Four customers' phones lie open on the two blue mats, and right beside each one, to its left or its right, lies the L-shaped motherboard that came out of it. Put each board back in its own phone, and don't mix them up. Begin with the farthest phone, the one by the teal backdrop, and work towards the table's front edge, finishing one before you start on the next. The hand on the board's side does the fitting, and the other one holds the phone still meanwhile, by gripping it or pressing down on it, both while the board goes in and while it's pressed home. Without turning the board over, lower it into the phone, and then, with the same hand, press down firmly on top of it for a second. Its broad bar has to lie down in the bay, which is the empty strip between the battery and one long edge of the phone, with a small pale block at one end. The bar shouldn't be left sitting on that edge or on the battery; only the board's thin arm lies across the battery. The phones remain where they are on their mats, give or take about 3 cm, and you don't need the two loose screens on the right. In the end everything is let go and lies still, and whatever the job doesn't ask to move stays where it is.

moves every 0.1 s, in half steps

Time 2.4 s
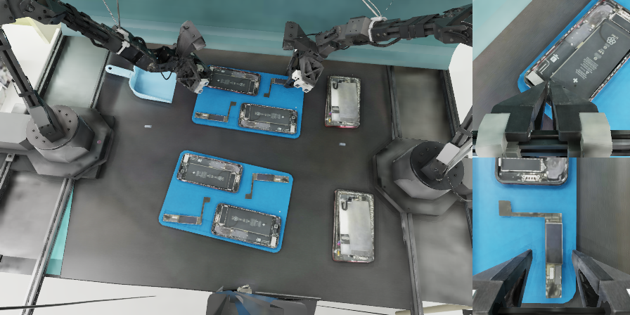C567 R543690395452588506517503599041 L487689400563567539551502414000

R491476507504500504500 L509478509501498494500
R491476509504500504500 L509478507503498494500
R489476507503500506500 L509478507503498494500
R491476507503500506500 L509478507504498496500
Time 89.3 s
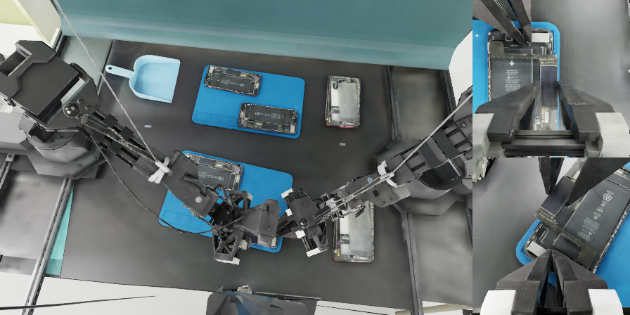C567 R528692282430566474466501594000 L514686278545588485477495403018

R510514501 L504498504
R508514501 L504498504
R510516501 L504500506
R510516501 L506498503
R510516503 L504498504
R510514501 L504498506
R508512501 L504498506
R510512501 L506496505
R510512501 L504498506
R510512501 L504498506
R510510503 L506496505
R510510501 L507502509500500500490
R508510501 L507504513502502500490
R510512503 L508508517
R510512501 L507506513
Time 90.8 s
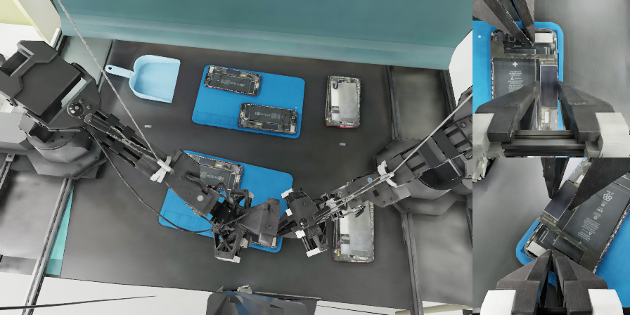C567 R528692282430566474466501594000 L514687279545588485476496403018

R510514503 L505510512502498502490
R510514501 L503514510
R510514501 L501510506
R510516501 L501510506500500502490
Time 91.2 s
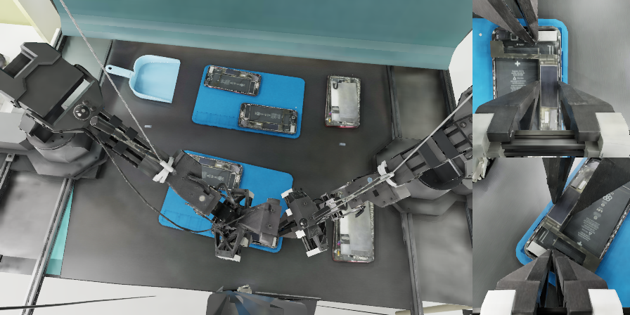C567 R528692282430566474466501594000 L514689280544589486476497403018

R510516501 L500512504
R510514503 L501512506
R510514501 L501512506502498502490
R510516501 L499514508
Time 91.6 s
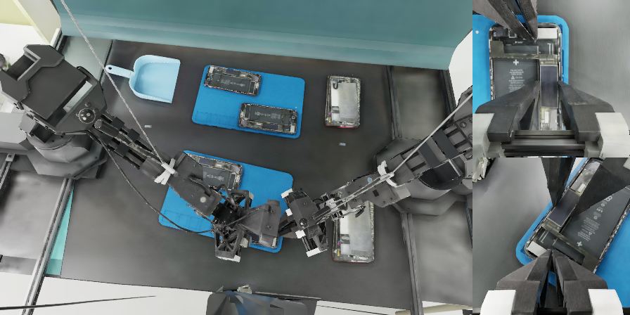C567 R528692282430566474466501594000 L514691280543589486476497403018

R510516501 L501510506
R508514501 L499514506500498504490
R510514501 L497520506
R510514501 L500500500500500500490
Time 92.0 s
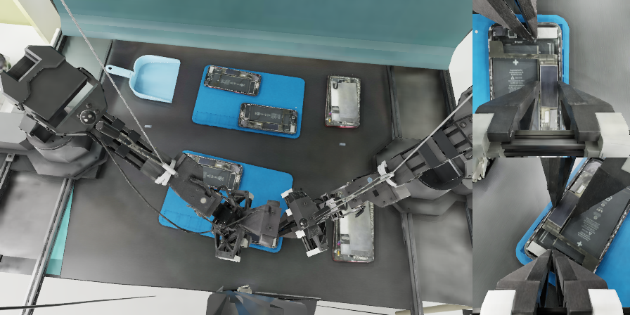C567 R528692282430566474466501594000 L514691280543589487476497403018

R510512501 L500500500
R510512501
R510514503
R508512501 L504486500498500498514
R510510501 L506470497497500494500
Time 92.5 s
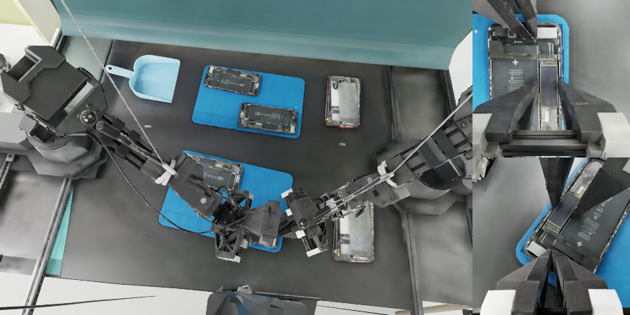C567 R528692282430566474466501594000 L514691280543589487476497403025

R510512501 L506472497497502494520
R510510503 L506470496499506494511
R510510501 L504480496503512494505
R510510501 L500490496506516496500
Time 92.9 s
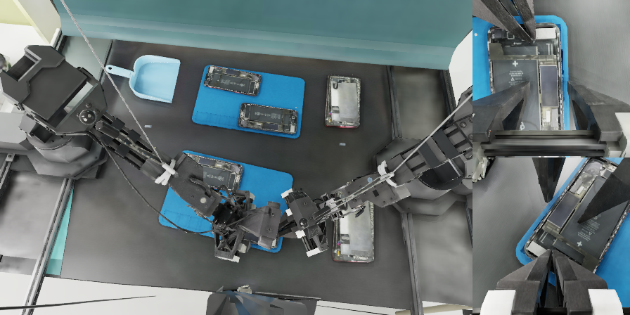C567 R528692282430566474466501594000 L514691280543589487472499404040

R510512501 L499492494506514496500
R510514501 L497500494504510498500
R510514501 L496506494504510500500
R510514501 L493516493504510502500
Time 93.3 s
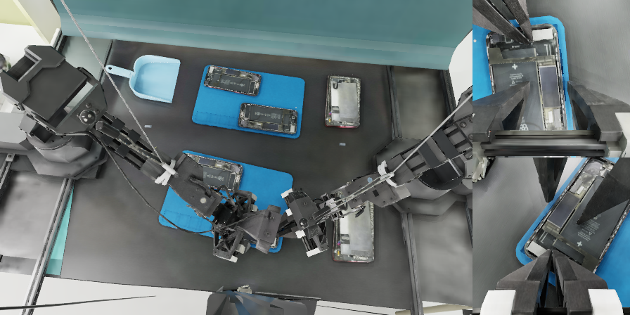C567 R528692282430566474466501594000 L514692280543589487466502406040

R510516501 L491520493504510502500
R510516503 L491520493504510502500
R510518501 L491520493504508502500
R510518501 L492516495
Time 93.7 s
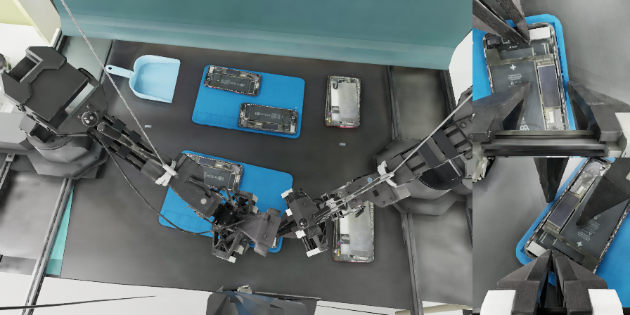C567 R528692282430566474466501594000 L514692280543589487463504407040

R510516501 L491512493502504502479
R510512501 L491510493502502504479
R510512501 L491510493500502504484
R510510501 L494510501500500504493
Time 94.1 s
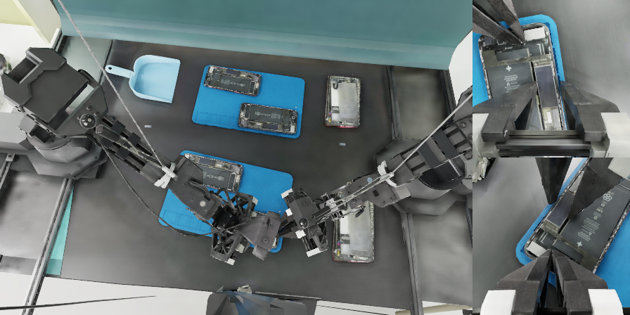C567 R528692282430566474466501594000 L514692279543590487461505408024

R508508501 L494510501500500502495
R510510501 L494512503500500502495
R510512503 L494510503500500502495
R510512503 L494508503500500502514
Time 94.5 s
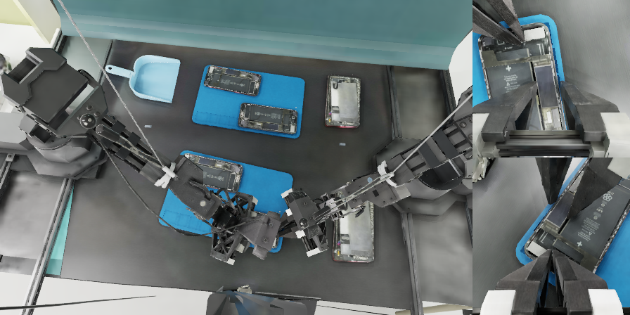C567 R528692282430566474466501594000 L514692278542590487461505408025

R510514503 L494506501
R510516501 L494508504
R510516501 L497508510502498504492
R510518501 L497508510502498504491
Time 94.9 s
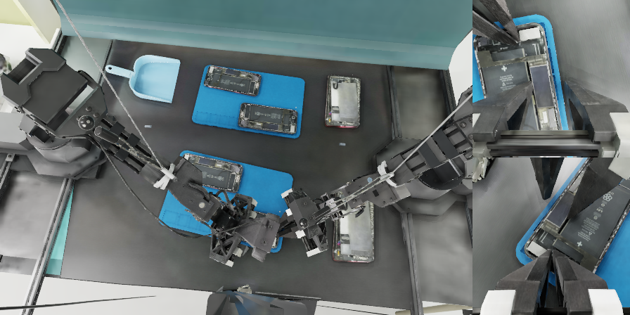C567 R528692282430566474466501594000 L513692278542590486461505408031

R510516501 L497506508500498502494
R510514501 L496506504
R510514503 L496506504
R510512503 L494506503
R510510501 L494508503
R510510501 L494506503
R510510501 L496506502
R510512501 L494508504
R510512501 L500500500
R508514503 L500500500500500500500
R510516501
R510516501
R510516501
R510516501
R510514503
R510512501
R510512501
R510512503
R510510501
R510510501
R510510501
R508512503 L502488500500500498500
R510512501 L504478498498500496500
R510514501 L508468501490482497500
R508514503 L513456507480464498500
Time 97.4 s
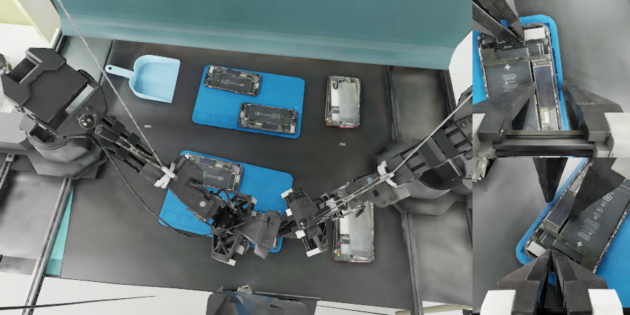C567 R528692282430566474466501594000 L514691278543589486467501406028

R510516503 L512458505484472497472
R510516501 L510464505492488495472
R510516501 L506474503496496496486
R510516503 L506474503
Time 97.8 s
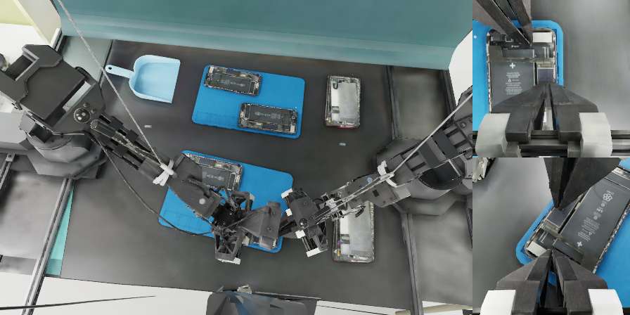C567 R528692282430566474466501594000 L515689278544589486475497403000

R510516501 L506476503
R510514501 L506478503
R510514503 L503492506500498498500
R510512501 L501510508502500502500
R510512503 L495524510504500504500
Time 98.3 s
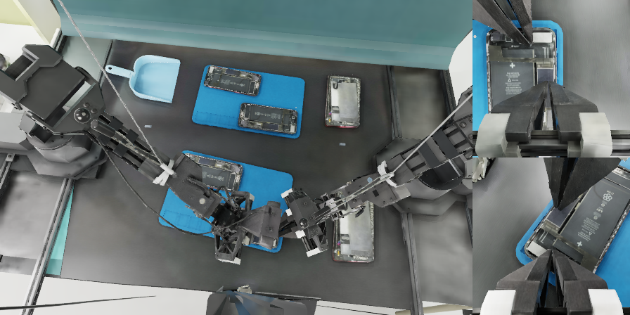C567 R528692282430566474466501594000 L514690278544589486475496403000

R510510501 L487538513505498508500
R510510501 L478554520507498509500
R510510503 L468564523507500511500
R508510503 L470560523507500511500
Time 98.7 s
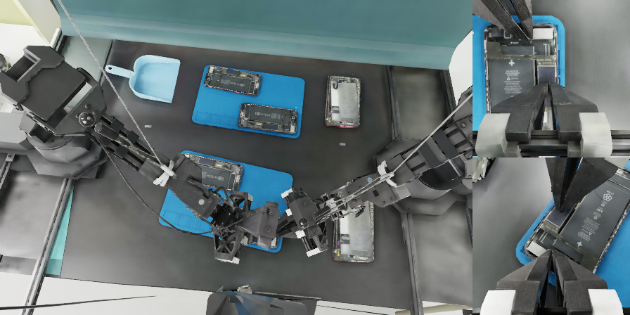C567 R528692282430566474466501594000 L514691279544588485475497403000

R510512501 L474556520507500513500
R510514501 L474556520509498513500
R510516501 L474556522509498513500
R510516501 L474556520509498515500
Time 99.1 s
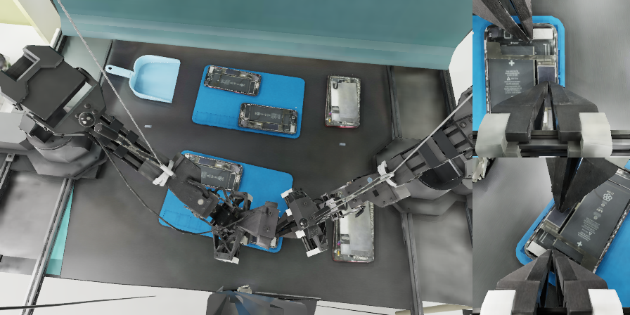C567 R528692282430566474466501594000 L514691279545588485475497403000

R510516503 L472556520509498515500
R510516501 L474556522509498515500
R510516501 L474556522509498515500
R510516503 L472556520507498515500
R510514501 L474556522507498515500
R510514503 L472556520509498515500
R510514503 L472556520509500515500
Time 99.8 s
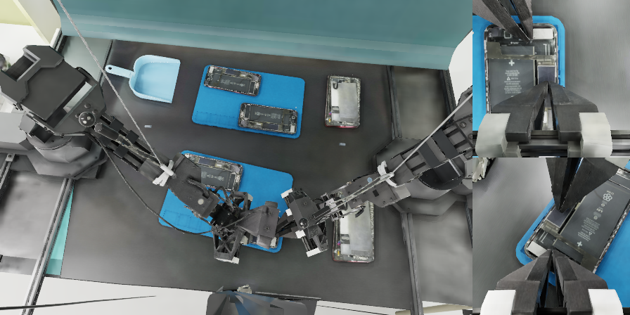C567 R528692282430566474466501594000 L514691279545588485475496403000

R510512501 L474556520509500513500
R510514501 L474556520509498513500
R510512501 L472556520509498515500
R510512501 L472556520509500515500
R510512501 L474554520507500515500
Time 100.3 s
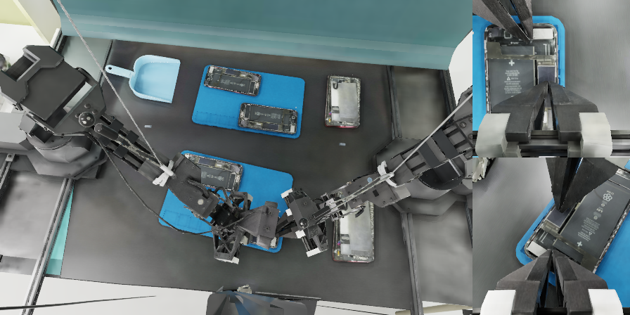C567 R528692282430566474466501594000 L514691279545588485475496403000

R510512501 L474556522509498515500
R510512501 L474556522509498515500
R510512503 L474556520509498513500
R510502501 L472546520509498515500
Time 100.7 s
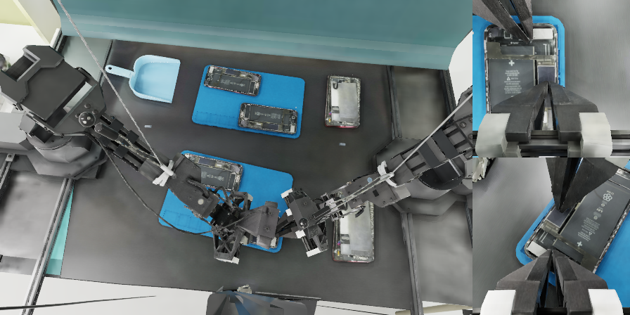C567 R528692282430566474466501594000 L514691279545588485475496403000

R510492503 L472534520509500515500
R512466503 L468510523509498515500
R512446503 L464488525509498515500
R529428510500498500540 L437464540507500511540
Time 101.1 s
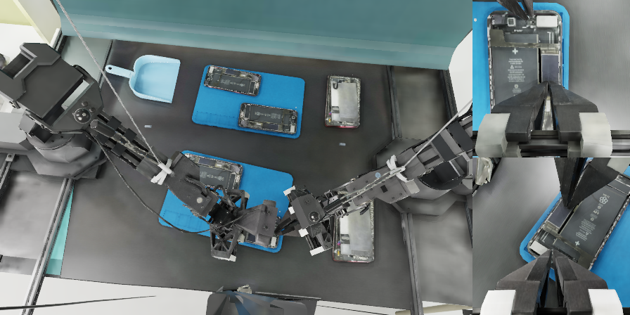C567 R530686282431568474465501594005 L510691281539591489476498403005

R548422516500498502540 L418440547504500506540
R562422525500500500540 L404418554500500500540
R571424528500500500520 L396408557500500498520
R573436530500500498507 L391420558500500498507
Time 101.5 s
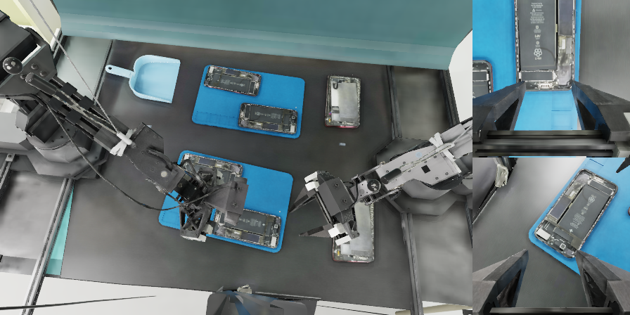C567 R540672286431567473465500594050 L493679291538592490477499403049

R573448530 L389434558
R560472523 L408460548
R548490516 L427480534
R527502508 L457498518
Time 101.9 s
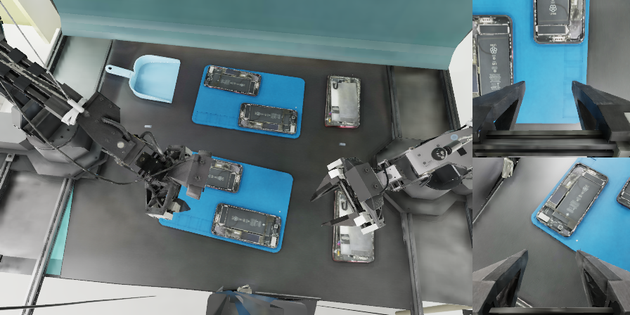C567 R549666289431567473464500593050 L479671299539592489477498403049

R512504505 L478502506
R504506502 L490504501
R502508502 L494502499
R502508504 L496502498
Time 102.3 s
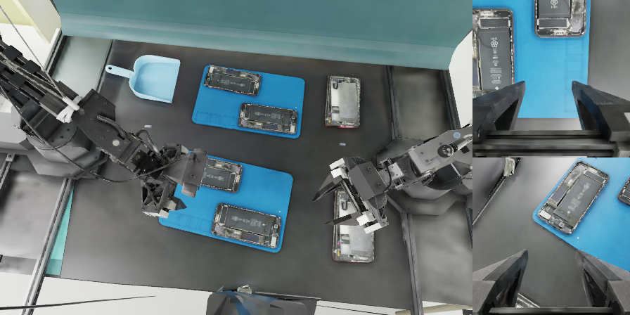C567 R550665289431567473464501593050 L477672299538592489477498403049

R502508504 L496502498
R500508504 L496502498
R500506502 L496502498
R500506504 L496502498
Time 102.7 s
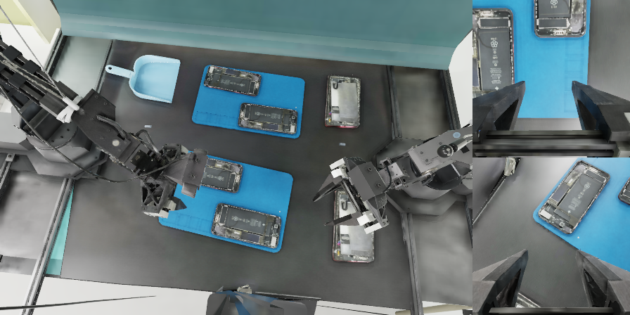C567 R550666289431567473464501593050 L477672299538592489477499403049

R500506502
R500506504 L496504500
R500506504
R500506504
R500508504
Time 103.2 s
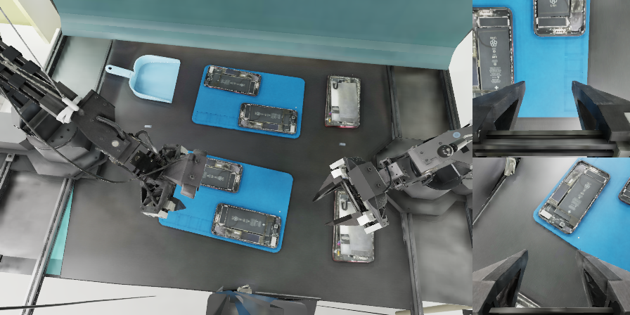C567 R550666289431567473464501593050 L477672299538592490476499403049

R500506504
R500506504
R500506504
R500506504
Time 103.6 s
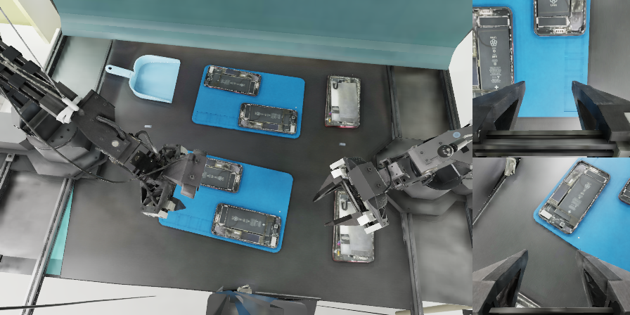C567 R550665289431567473464501593050 L477672299538592490477499403049

R500506504
R500508504
R500506504
R500506502
R500506502
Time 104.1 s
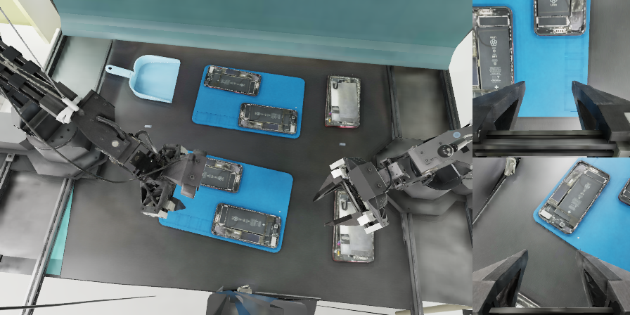C567 R550665289431567473464501593050 L477672299538592490476499403049

R500506504
R500506504
R500506504
R500506504
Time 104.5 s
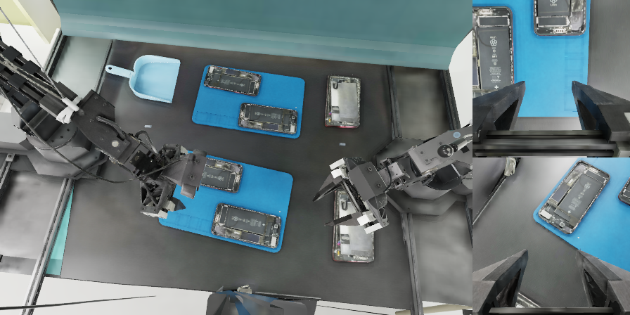C567 R550665289431567473464501593050 L477672299538592490476499403049

R500506504
R500506504
R500506502
R500506502
R500506502
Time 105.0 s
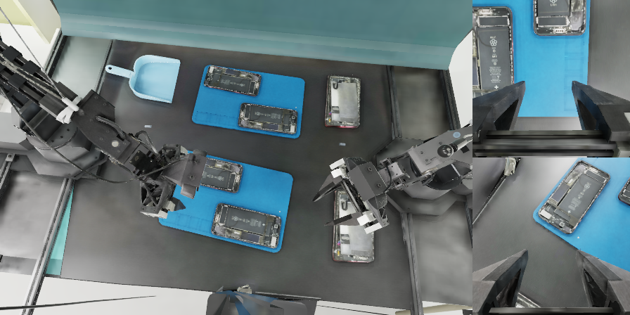C567 R550666289431567473464501593050 L477672299538592490476499403049

R500506502
R500504502
R500506502
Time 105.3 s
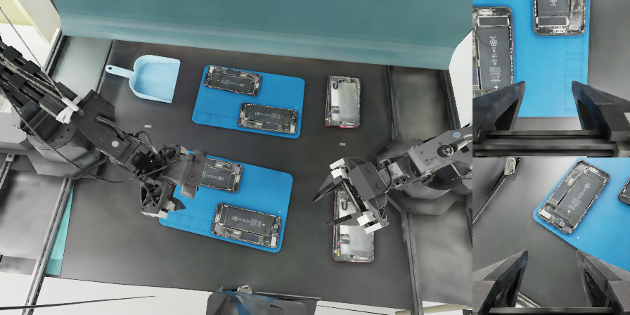C567 R550666289431567473464500593050 L477672299538592490476499403049

done
